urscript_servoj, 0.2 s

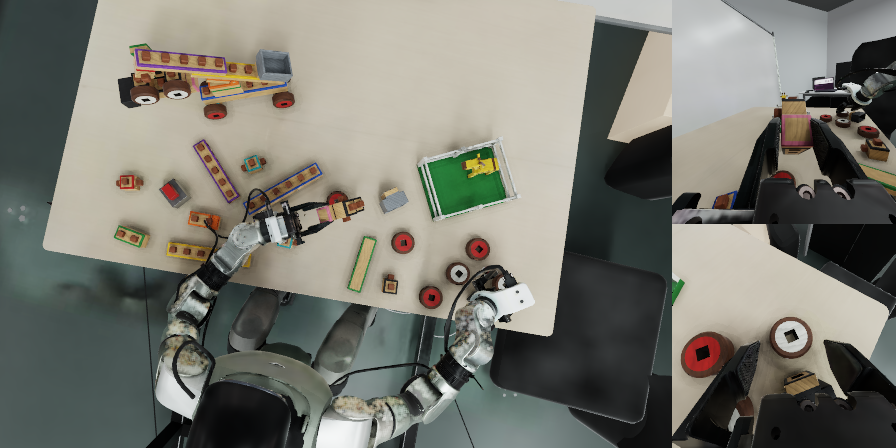R joints -18 -47 -23 16 69 51 -43, 285 -432 29, 45 -54 -71, -77 -64 0, 71. L joints -32 26 -27 11 -32 -16 -32, 336 -14 148, 48 -85 22, -85 -51 -11, 31. Camera 268 -50 935, 7 1 -100, 25 -97 0
servoj([-0.3083, -0.8127, -0.4090, 0.2807, 1.2080, 0.8844, -0.7498]) # right
rq_move(34) # right
servoj([-0.5504, 0.4590, -0.4675, 0.1932, -0.5651, -0.2752, -0.5634]) # left
rq_move(159) # left

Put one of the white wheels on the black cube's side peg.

servoj([-0.3305, -0.8191, -0.3804, 0.3430, 1.1685, 0.8507, -0.6960]) # right
rq_move(30) # right
rq_move(255) # left
